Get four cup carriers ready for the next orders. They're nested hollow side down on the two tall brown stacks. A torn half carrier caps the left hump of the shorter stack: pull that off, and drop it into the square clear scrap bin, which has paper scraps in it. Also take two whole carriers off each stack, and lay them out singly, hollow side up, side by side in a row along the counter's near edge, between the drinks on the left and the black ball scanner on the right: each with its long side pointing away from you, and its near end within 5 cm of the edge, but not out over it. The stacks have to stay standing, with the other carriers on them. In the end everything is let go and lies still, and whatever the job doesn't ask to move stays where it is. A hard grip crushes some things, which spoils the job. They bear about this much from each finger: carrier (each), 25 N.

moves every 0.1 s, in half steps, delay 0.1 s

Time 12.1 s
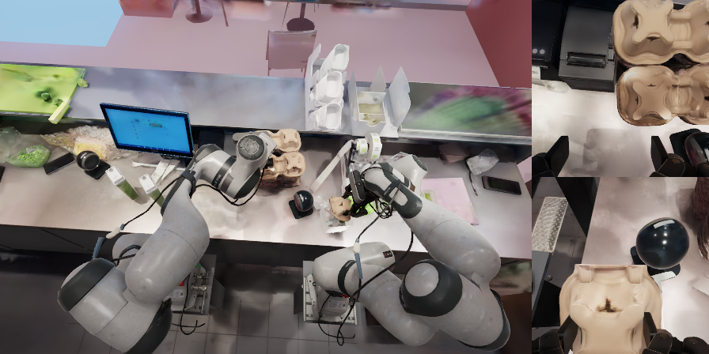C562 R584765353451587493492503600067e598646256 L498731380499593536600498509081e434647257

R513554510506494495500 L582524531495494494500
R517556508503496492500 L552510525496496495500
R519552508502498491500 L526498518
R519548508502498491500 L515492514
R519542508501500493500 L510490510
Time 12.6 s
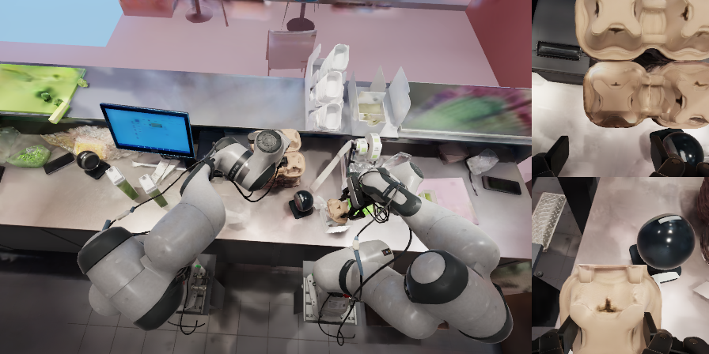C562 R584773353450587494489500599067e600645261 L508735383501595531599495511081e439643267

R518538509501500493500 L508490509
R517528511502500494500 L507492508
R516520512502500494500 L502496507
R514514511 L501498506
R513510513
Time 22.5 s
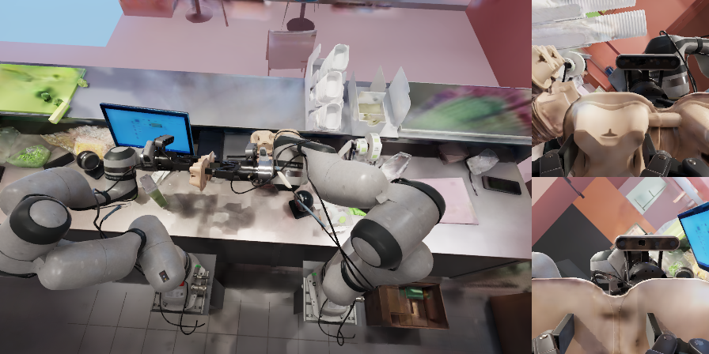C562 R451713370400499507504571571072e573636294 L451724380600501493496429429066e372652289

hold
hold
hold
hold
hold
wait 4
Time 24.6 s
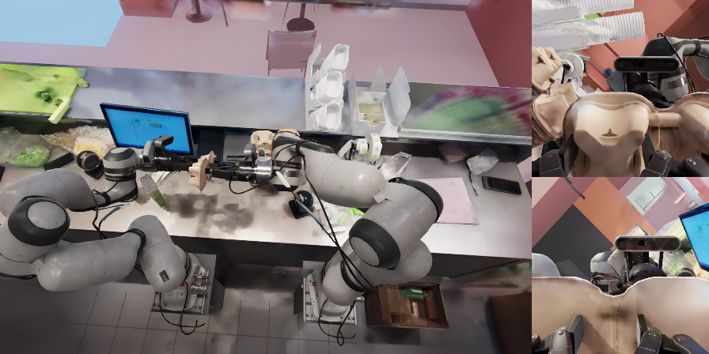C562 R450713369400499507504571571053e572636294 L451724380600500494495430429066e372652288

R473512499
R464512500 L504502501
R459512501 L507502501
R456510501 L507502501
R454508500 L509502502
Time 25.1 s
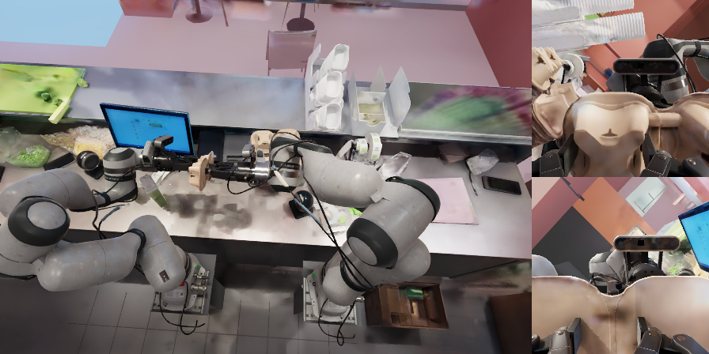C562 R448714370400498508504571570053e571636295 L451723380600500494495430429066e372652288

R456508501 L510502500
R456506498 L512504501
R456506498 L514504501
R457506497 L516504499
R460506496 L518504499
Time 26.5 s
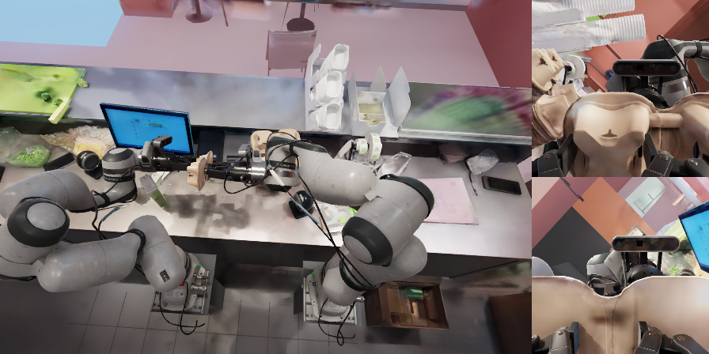C562 R445714370400498508504571570053e569636296 L450723380600500495496429429077e372652287

R537502501501500496500 L478498503
R565524488507492478500 L462498506499496504500
R591544475512484461500 L448496508497494508500
R600580456517478442500 L448484518494484521500
R601602442520474432500 L458474525490478533500
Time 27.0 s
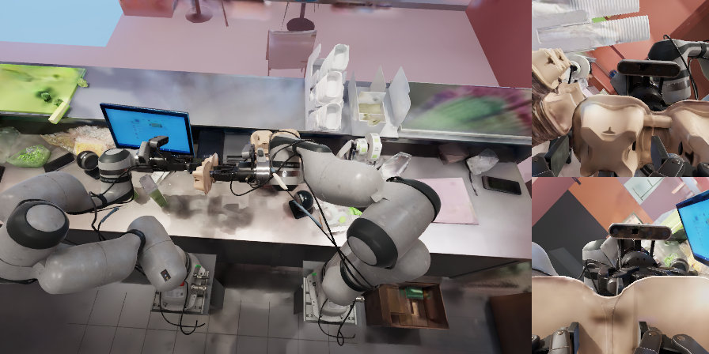C562 R453721367401512501509566575053e572636293 L445723381600503499501428430082e375651283

R596620433523472424500 L477468533487472543500
R591630429525472423500 L497472533483468548500
R594634439526472421500 L513474533483466548500
R596636448527474423500 L519472530484464546500
R605636466527474423500 L522472530486464545500
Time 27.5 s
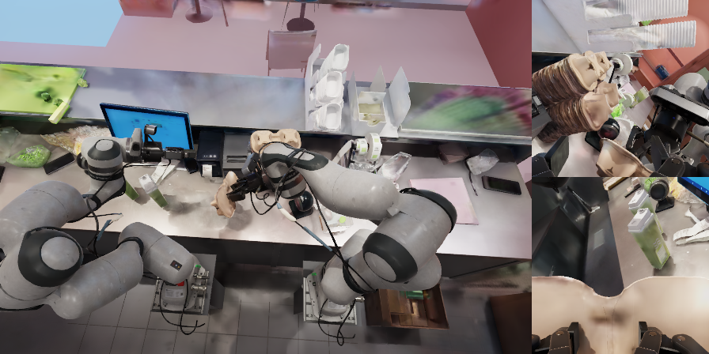C562 R469746354419558488519546587053e577635287 L442716389593533517537428441082e387649268

R608636478527474423500 L522472527484466543500
R613634495529474421500 L520476526484466543500
R613636507530474422500 L520478526483466545500
R614636520530474422500 L519482528482466546500
R613636527529474424500 L518482529482466546500
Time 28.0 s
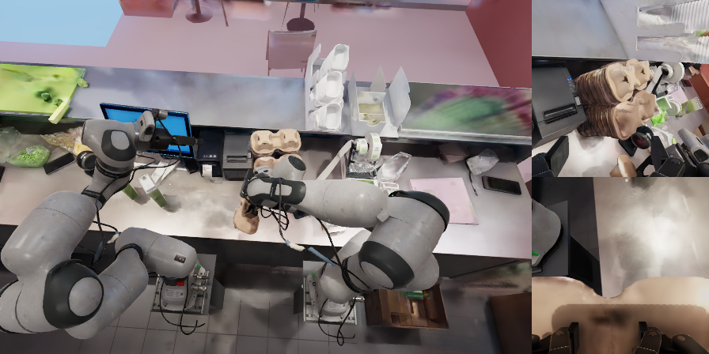C562 R490771349460591489517519597053e572636288 L446709396573560533568439460082e399650256

R607628535527474427500 L511492521485478532500
R599622539526476431500 L507502513491488518500
R560584534517486455500 L501512508492496507500
R526550525511494476500 L499518504493500502500
R501522521506498492500 L500518503493502502500
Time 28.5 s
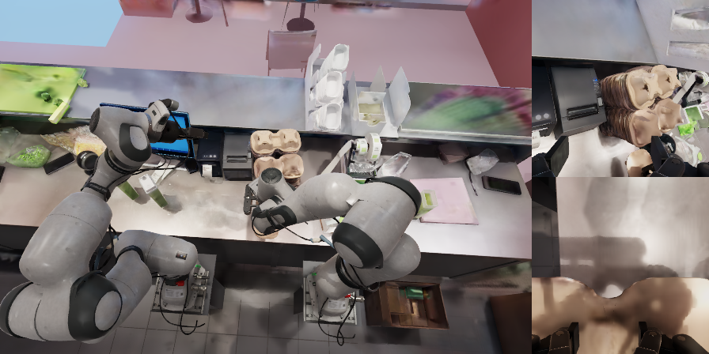C562 R509791352499600497506503600053e562637296 L447705398560570538580448470082e406649254

R490504523 L503518502493504502500
R487496523 L503516502494504501500
R488496521 L504510501
R490498520 L504504501
R493500515 L506498499
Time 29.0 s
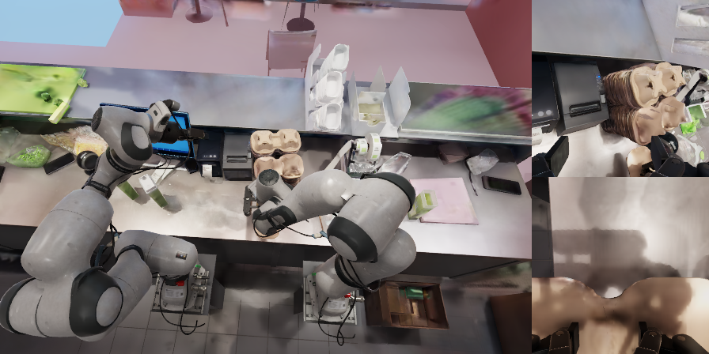C562 R508791353500600499506501600053e561637299 L447708399560572536580448472082e406648256

R495502509 L504496498
R496502505 L505496496
L502496497
L502498497
hold
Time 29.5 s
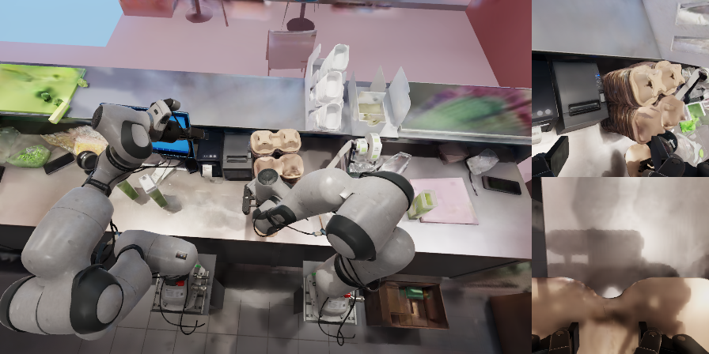C562 R507791354500600500506500600053e560637299 L447708399560572535580448471082e406647256

hold
hold
hold
hold
hold
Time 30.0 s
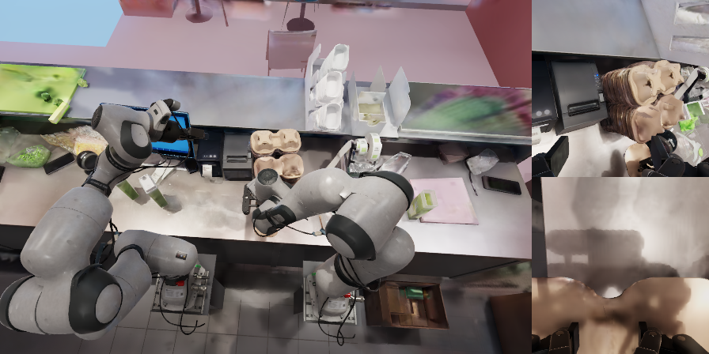C562 R507791355500600500506500600053e559638301 L447708399560572534580447470082e406647256

R498520516
R497538530
R497542530
R497550530
R497550530
R498544526
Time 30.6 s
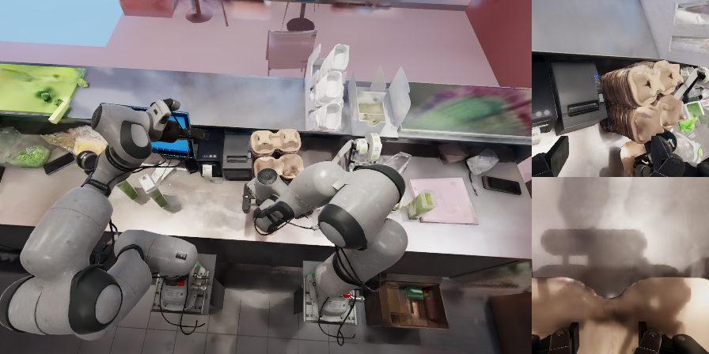C562 R507797359499600500506500600053e556640307 L447707399561572535580447470082e406648256

R500538523
R501534518
R501528516
R503524512
R503522510
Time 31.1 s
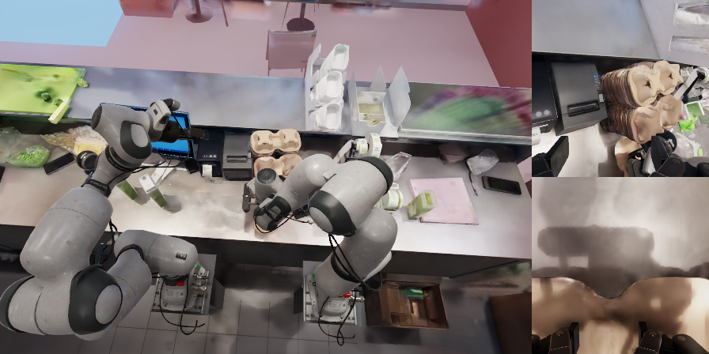C562 R506802361499600500506500600053e553643314 L447708398561572535580447470082e406648256

R502522507
R502524507
R504520505
R504514505
R502508504
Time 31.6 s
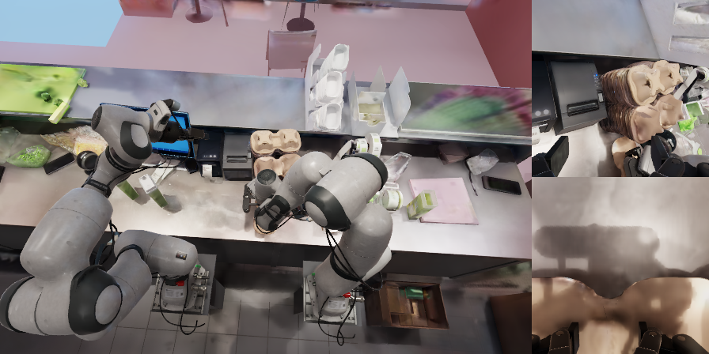C562 R506806362499600499506501600053e551644317 L447708398561572535579447470082e406648256

R502504504
R502502504
hold
hold
hold
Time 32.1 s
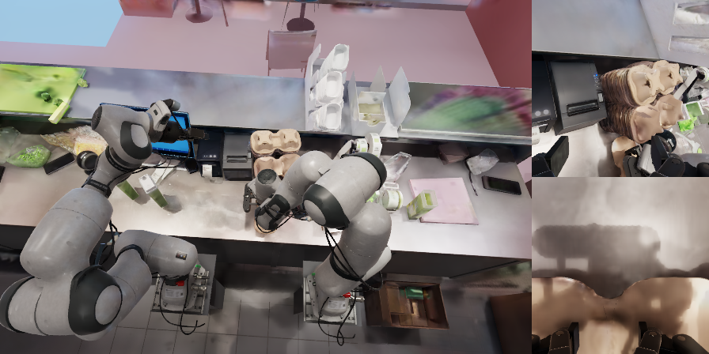C562 R507806362500600500506500600053e551645318 L447708398561572535579447470082e406648256

hold
hold
hold
hold
R500498500500502500529 L519510495498496506500
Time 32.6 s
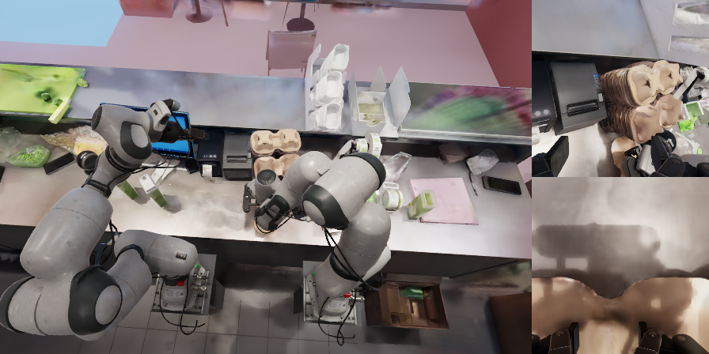C562 R506806362500600500506500600053e551645318 L447708398561572535579447470082e406648256

R500496500500502500529 L538520487497492510500
R500476500500500500526 L560532478495486516500
R501456498500500500516 L573538471494484521500
R505428491497502500506 L583544466494480523500
R510406477493504502500 L584548464493480525500
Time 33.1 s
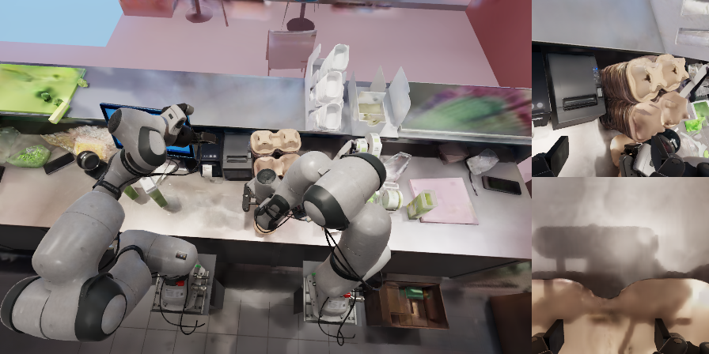C562 R505804363499600500507500600083e553643314 L459713395553577535585453476082e409649254

R528380454483512512500 L584550464493478528500
R547366433474518523500 L582552463493478528500
R568350429470522538500 L581552467493476528500
R580340433471524551500 L577552469492476529500
R585338450475526562500 L577554476494476531500
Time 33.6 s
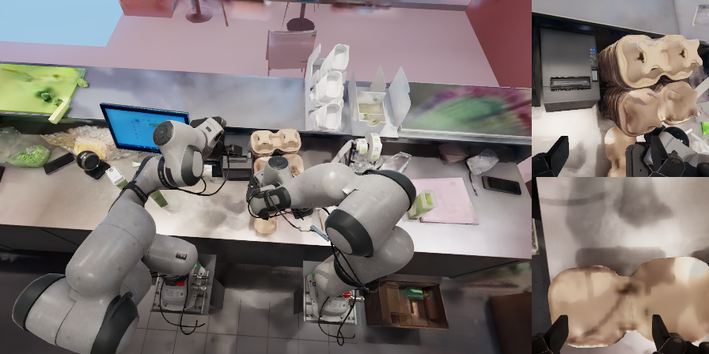C562 R510784357484598486520517596083e565637295 L478721386537586536593465488082e417650251

R584338461477528568500 L579554486493478532500
R573344465485530575500 L586554496491478531500
R563350468491532577500 L595552508491478528500
R549362460497530572500 L596550519489480527500
R536372454503530568500 L599548526489482524500
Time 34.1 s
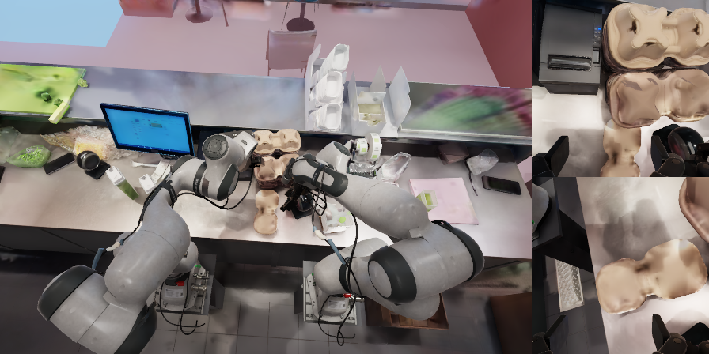C562 R526758355444581483530539587083e584639269 L493731381515592537598483502082e428648254

R515408458506518548500 L592544531488484521500
R497442465508510532500e506542398 L585540534488484519500
R487468472506502518500e494526437 L560526527490490513500
R486482479506498512500 L538514520489494507500
R488488486504498508500 L520504513492496504500
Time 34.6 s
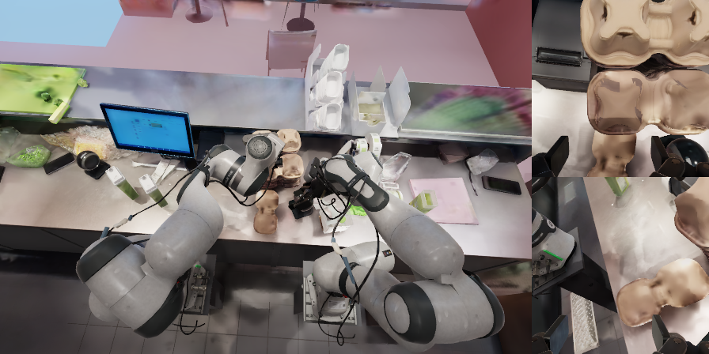C562 R530748351430570490531543585083e589645253 L505738385504594535599493509082e439644265

R489488489504498508500 L509500507495496504500
R493490492504498505500 L506500505496498505500
R496492495 L505500504496498505500
R500494497 L505500504
R500496497 L505500504
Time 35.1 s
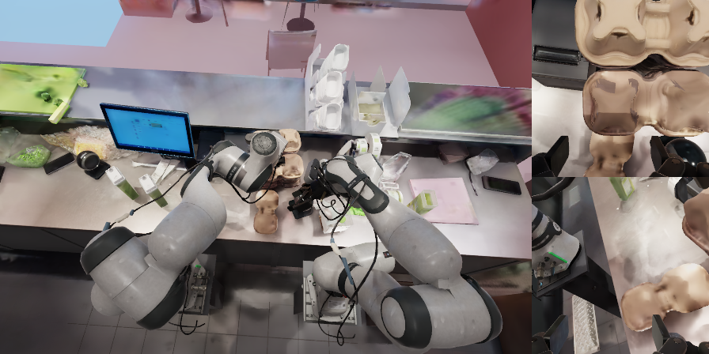C562 R528746350428568490529543586083e588645251 L506738385502594533599494511082e440643268

L503500502
hold
hold
hold
hold
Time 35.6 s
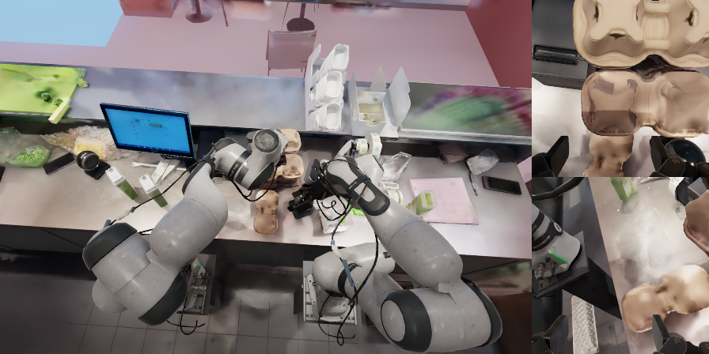C562 R528746350427568490528543586083e588646250 L507738386502595532599494511082e441643270

hold
L500522520
L500546538501498498500
L503544538
L506554538
L509560535
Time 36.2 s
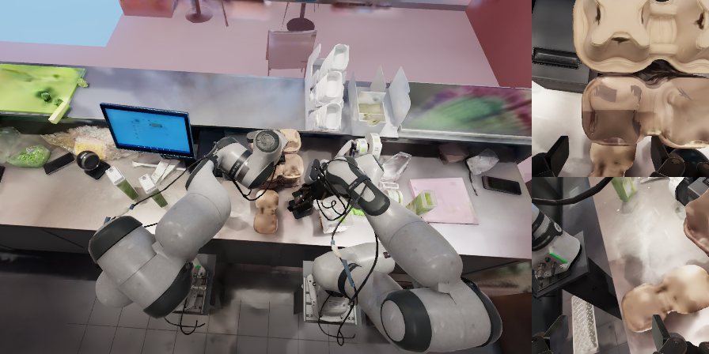C562 R528746350427568490528543586083e588646250 L506743390500595532599496512081e443642275

L509562530
L510564526
L509546517
L507536513
L504530511
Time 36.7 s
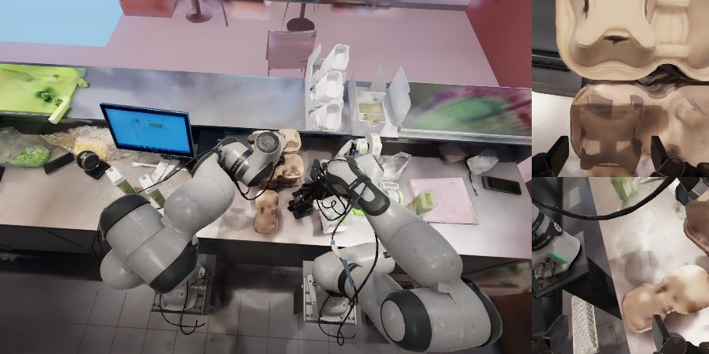C562 R528746350427568490528543586083e588646250 L507753394501595531599495512081e445640285

L504520508504500495484
L502514507502500497484
L502508504504500498487
L499506504
L500504503
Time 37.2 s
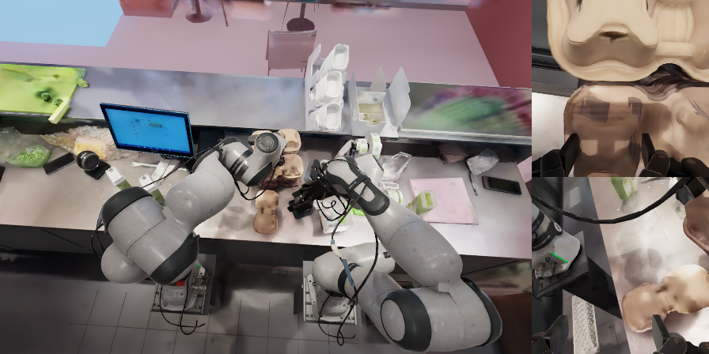C562 R528746350428568490528543586083e588646250 L507755394501595531599495513065e445639288

L499504504
L498504503
L496506502
L497504500
hold
